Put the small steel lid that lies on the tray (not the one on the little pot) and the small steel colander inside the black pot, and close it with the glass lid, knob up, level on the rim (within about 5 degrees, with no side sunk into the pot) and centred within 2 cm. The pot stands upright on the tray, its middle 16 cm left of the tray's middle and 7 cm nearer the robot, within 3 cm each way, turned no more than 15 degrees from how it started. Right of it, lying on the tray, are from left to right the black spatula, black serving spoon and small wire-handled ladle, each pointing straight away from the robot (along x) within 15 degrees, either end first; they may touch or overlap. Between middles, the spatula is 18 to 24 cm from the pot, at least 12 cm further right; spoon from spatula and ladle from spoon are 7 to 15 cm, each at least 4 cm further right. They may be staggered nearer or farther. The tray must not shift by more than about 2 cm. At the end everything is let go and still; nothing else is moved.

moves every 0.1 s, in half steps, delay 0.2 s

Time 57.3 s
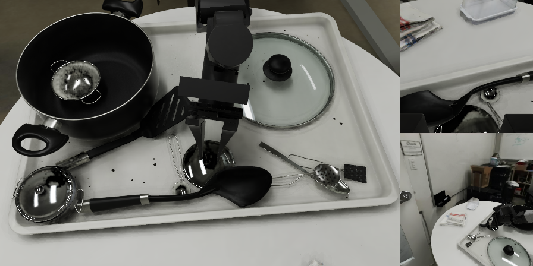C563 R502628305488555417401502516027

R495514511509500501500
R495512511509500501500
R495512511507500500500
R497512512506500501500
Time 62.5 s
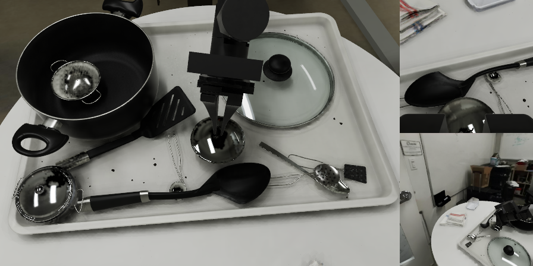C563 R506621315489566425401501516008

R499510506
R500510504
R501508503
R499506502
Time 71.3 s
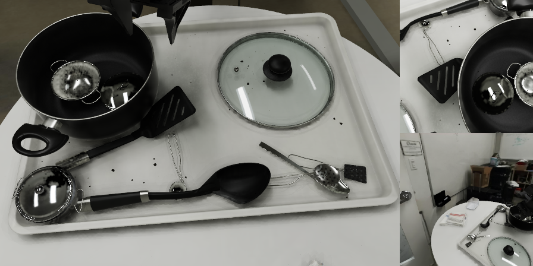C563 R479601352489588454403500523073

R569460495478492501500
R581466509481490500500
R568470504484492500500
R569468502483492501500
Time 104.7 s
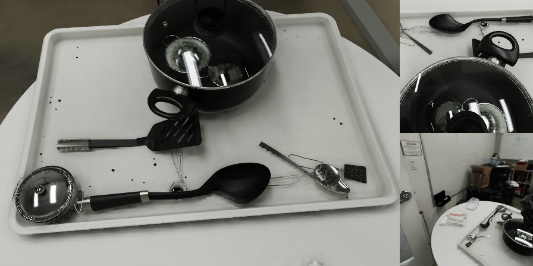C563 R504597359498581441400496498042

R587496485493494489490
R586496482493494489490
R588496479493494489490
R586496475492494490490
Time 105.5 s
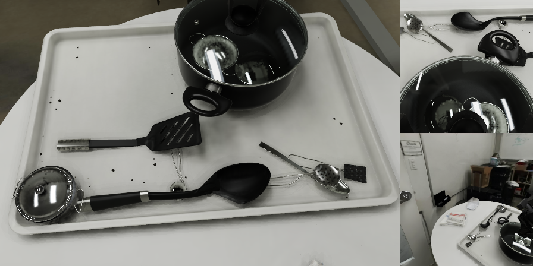C563 R518596360498582442400496497042

R590496468488494488490
R587496469488494488490
R577496470488494488490
R572496471488494488490
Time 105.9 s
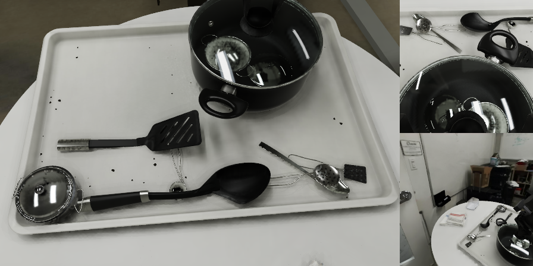C563 R525596359498582443400495497042

R567496471488494488490
R567496471488494488490
R567498471488494488490
R565498470488494488490
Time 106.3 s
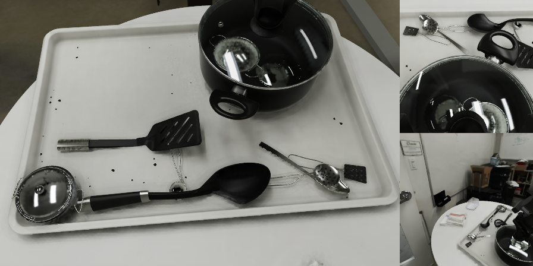C563 R528596359498582443400495497042

R564498471488494488490
R567498471488494488490
R566498472488494488490
R562498472487492487490
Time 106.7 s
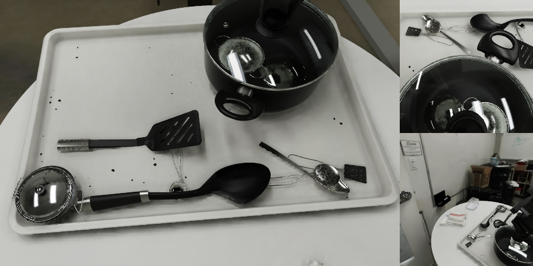C563 R531596358497582443400495498042

R558498474487492487490
R553498474487492487490
R552498473487492487490
R553498474487492487490
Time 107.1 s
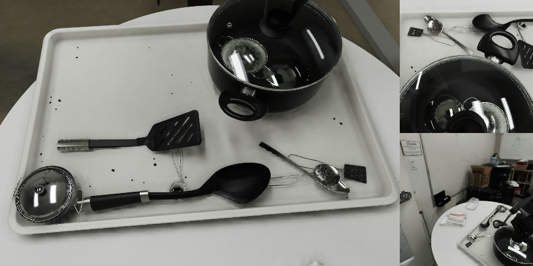C563 R532596358498582443400495497042

R552498473487492487490
R552498473488492488490
R546498474489494487490
R535498477491496488490
R520498482493498489490
R511498486495500490490
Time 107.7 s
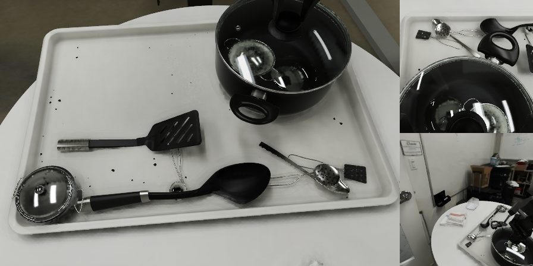C563 R537596357500580440400496494042

R507498488496500491490
R507498488496500491490
R505498491498500492490
R505498491497500493490
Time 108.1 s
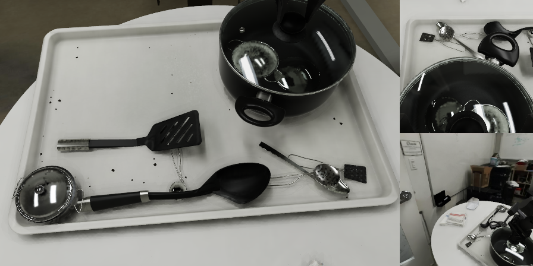C563 R537596356501580440400497494042

R504498493499500495490
R502498497
hold
hold
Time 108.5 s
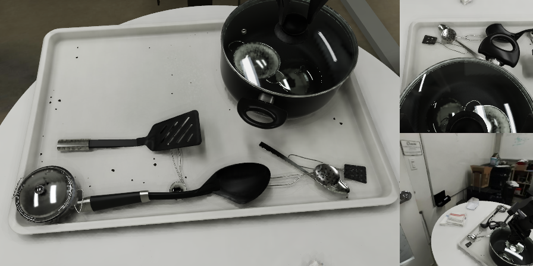C563 R538596355503579439400499494042

hold
hold
hold
R497500501501502498533
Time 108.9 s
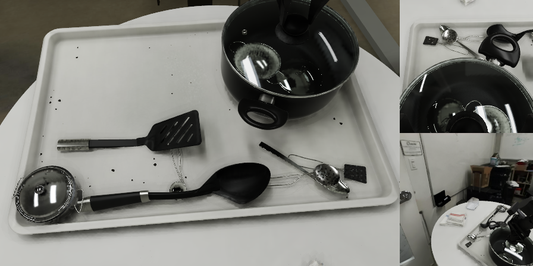C563 R538596355503579439400499494042

R497500501501502498533
R497500501501502498531
R482500506501502510511
R468504511503504518500
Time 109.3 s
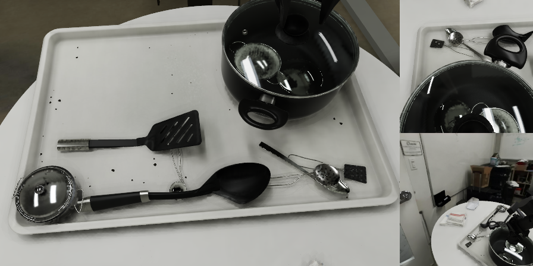C563 R542596354511577438401508493076

R469504512503504518500
R469504512503504518500
R472496511504504516500
R474490512504504516500
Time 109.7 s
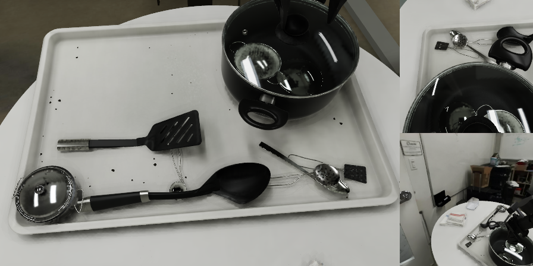C563 R542596354510578438401507493074

R477468512504504512500
R481444505502504508500
R474426496496508502500
R468410487490512497500
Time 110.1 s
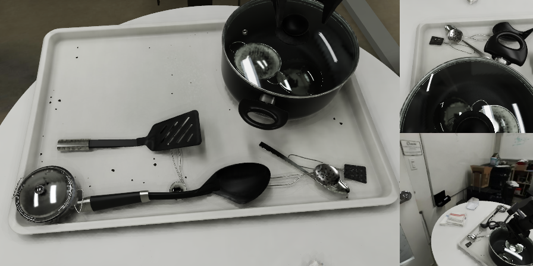C563 R540597356507580441400504494074

R451418480487520487500
R437436476486528480500
R421462475487536471500
R419482476488540467500
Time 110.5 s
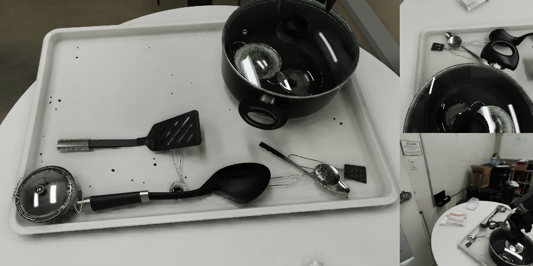C563 R535587353507577436400509500074

R426488476487540464500
R434478469482538461500
R437468461477538460470
R437462457476538459470
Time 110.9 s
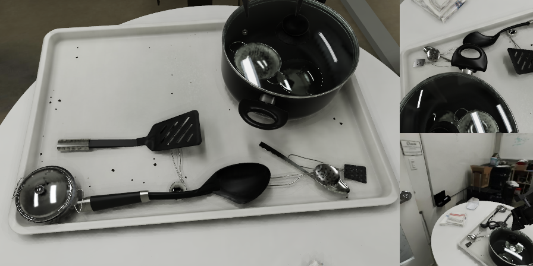C563 R524591352505576435404521518074

R434458455473540460483
R433460457473540460505
R431464460476538459500
R430466462477538460500
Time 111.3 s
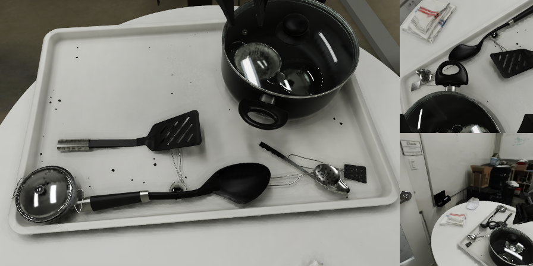C563 R512590346504569427416542535045

R428472461477538460500
R429482463479538461500
R433496471482538461500
R435512477484538460500
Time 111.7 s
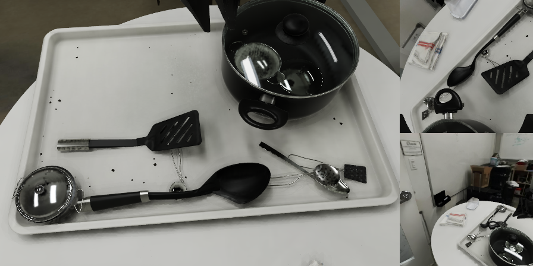C563 R501586340502559420432560543045

R447530487487538459500
R458538493490538459500
R472544499488540458500
R481544500486540458500
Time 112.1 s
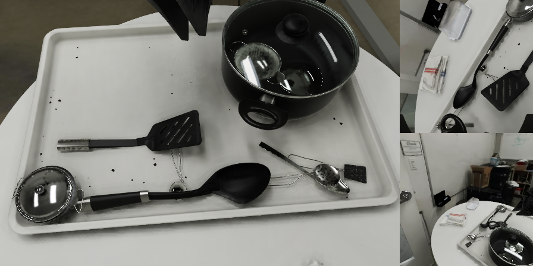C563 R494589338498554416453573549045

R484546500484542460500
R482546499484544460500
R478542498483546462500
R479538499482548461500
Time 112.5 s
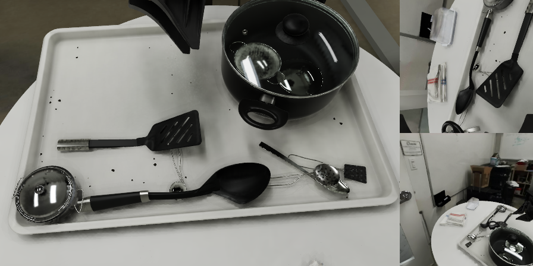C563 R494597338495552415474582551045

R482536499481546462500
R484536500481546462500
R485538498481544465500
R485538498483542466500
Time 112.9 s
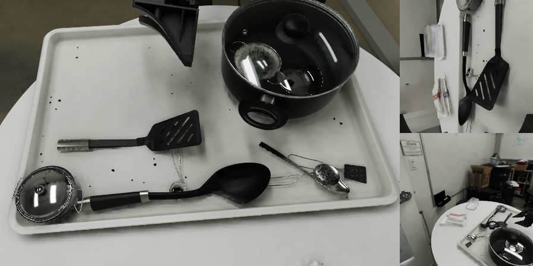C563 R494605338487549414499587549045

R488538497487532476500
R490532494489526484500
R488520488488520488500
R490510482490516494500
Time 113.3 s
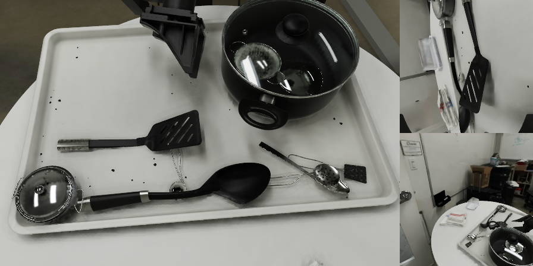C563 R494614340482548414517587546045

R489506484490512497500
R491508488494510499500
R491512492496508500500
R491514495497508501500
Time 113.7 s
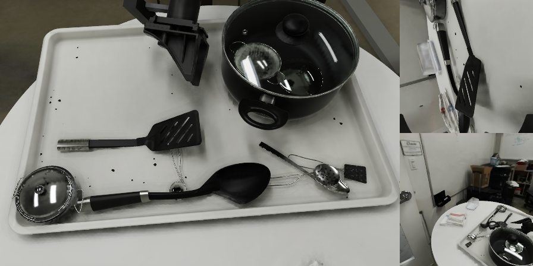C563 R495616337480546413521588542045

R493516496497508501500
R493516496497508501500
R492510498497506501500
R489506498497506501500
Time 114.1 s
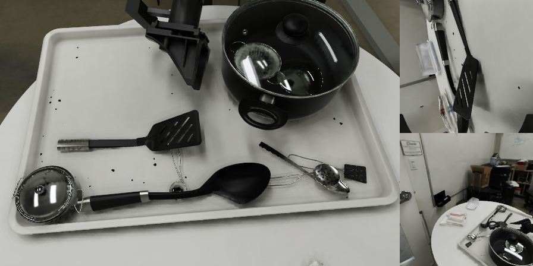C563 R496618337480546413521588542045

R488500497497508501500
R488500497497508501500
R487502499497508501500
R488502500498506499500
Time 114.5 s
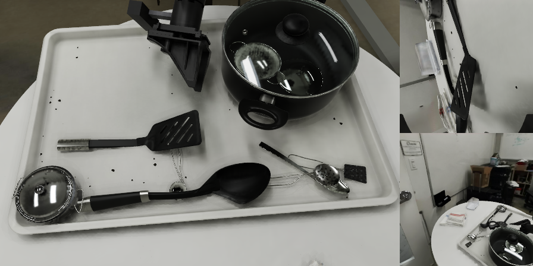C563 R496619337479545413521589541045

R488502500
R491502499
R494500499
R494500499
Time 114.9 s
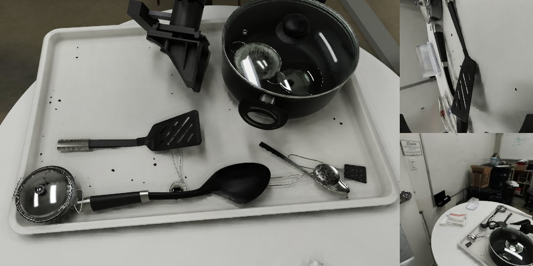C563 R495619337478545413522589541045

hold
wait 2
R500504496
R499508490
R495514481
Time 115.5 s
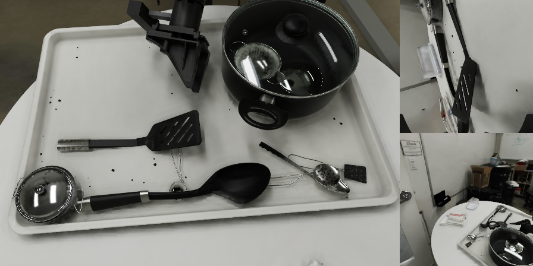C563 R495619336478545413522589540045

R493520477
R491526476
R489532479506500501500
R490536482509500501500
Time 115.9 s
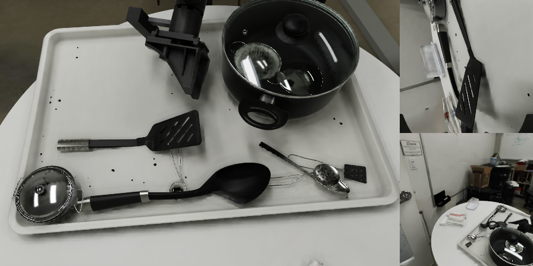C563 R494619331477541412522590537045

R492536486512498500500
R491536488512498500500
R492532490512498500500
R493530496512498500500
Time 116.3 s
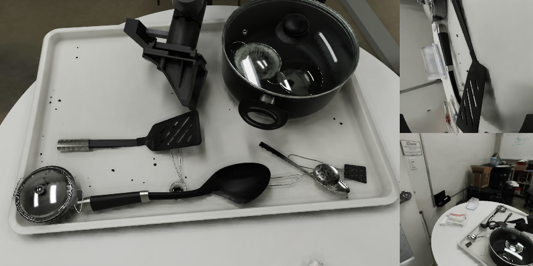C563 R493621327477541412522591536045

R497530498512498500500
R497530498512498500500
R496530495511498502500
R498530496511496502500
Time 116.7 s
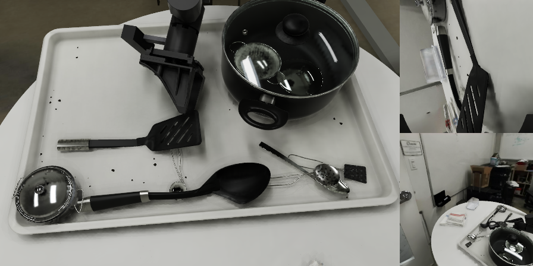C563 R492622324476541412522591536045

R497530498511496502500
R496528502512496500500
R496524507512498500500
R499522509512496500500
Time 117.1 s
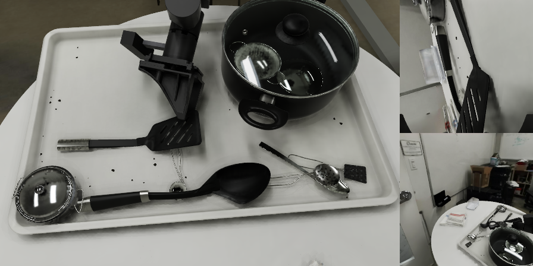C563 R491624322476541412523591536045

R502522508509496501500
R502520508509496501500
R502518508509496501500
R502516508507496500500
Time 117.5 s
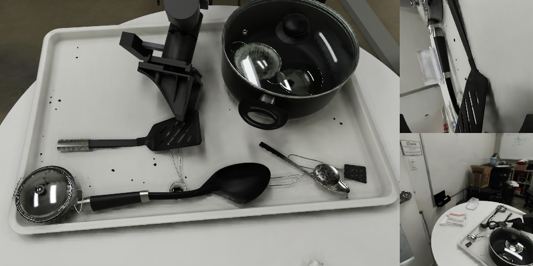C563 R491624322476542412523590537045

R501512505506498501500
R501508503
R501504503
hold
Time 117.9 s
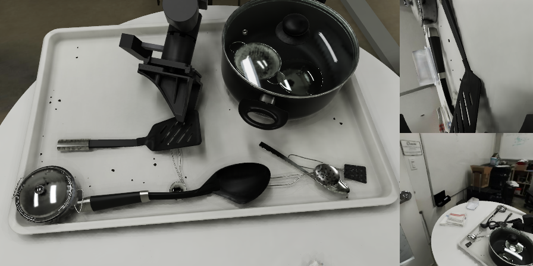C563 R491626323477545414522589540045

hold
hold
R501498498498500499460
R500498500498500499460
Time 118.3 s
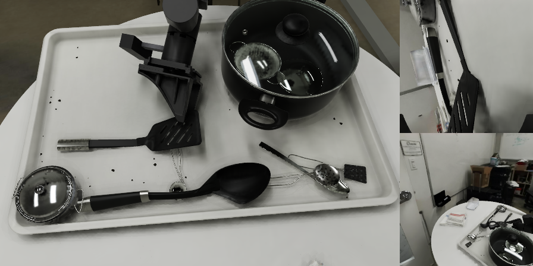C563 R491627323477545414522589541045

R501498498498500499469
R500498500498500499491
hold
R499504502
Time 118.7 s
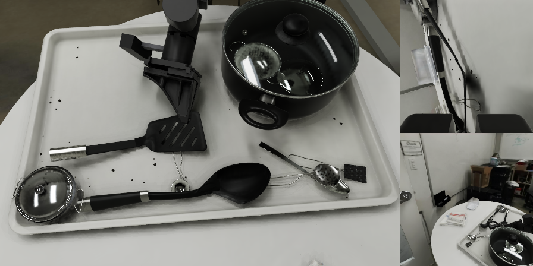C563 R491626323477544413521589540001

R499504502
R499504502
R499504502
R499504502
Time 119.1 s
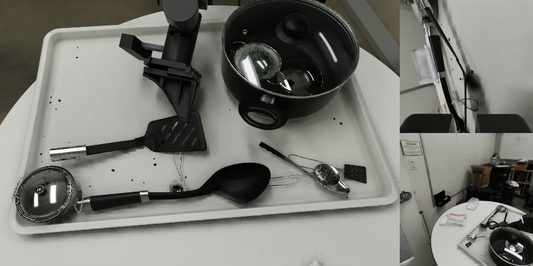C563 R491626323477544413522589540001

R501504503
hold
R501504503
hold
R501504503
hold
R501504503
R501504503
R501504503
hold
R500500507
R499496513
R494486529
R489474540
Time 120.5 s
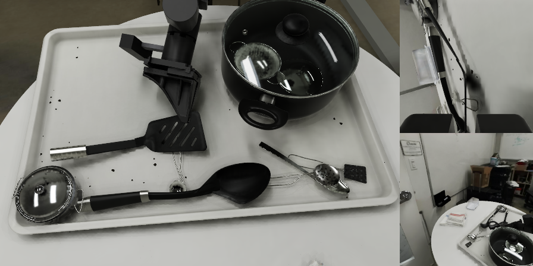C563 R491626324477543413522590539001

R476460551504496500499
R464442548502492501498
R456430546500486500498
R455424543497482501498
